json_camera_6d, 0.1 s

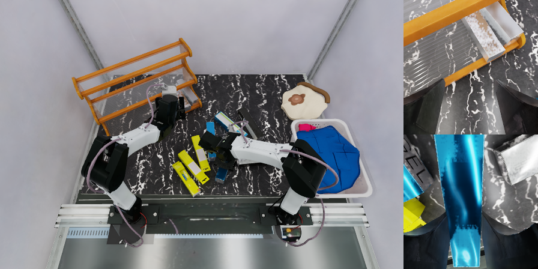R 98 133 950, 15 18 97, 94 29 -20, 37. L -130 -116 1011, 1 -55 83, 100 -1 -2, 68. Camera 941, -2 -51 -86
{"right": {"position": [0.098, 0.133, 0.950], "rotation": [0.317, -0.940, 0.127, 0.936, 0.288, -0.204], "gripper": 0.037}, "left": {"position": [-0.130, -0.116, 1.011], "rotation": [-0.024, -0.832, -0.554, 1.000, -0.015, -0.020], "gripper": 0.068}}

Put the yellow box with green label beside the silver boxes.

{"right": {"position": [0.101, 0.135, 0.972], "rotation": [0.254, -0.961, 0.112, 0.962, 0.239, -0.133], "gripper": 0.026}, "left": {"position": [-0.130, -0.116, 1.011], "rotation": [-0.023, -0.832, -0.554, 1.000, -0.015, -0.019], "gripper": 0.068}}
